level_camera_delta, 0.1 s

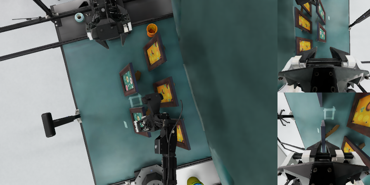R 33 769 -103, -34 94 -7, 91 35 21, 13. L -91 619 209, 13 85 -51, -97 0 -24, 51. Camera 940, 0 100 4, 100 0 0

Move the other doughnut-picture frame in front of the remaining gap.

R499504498499499500487 L502512496504500500501
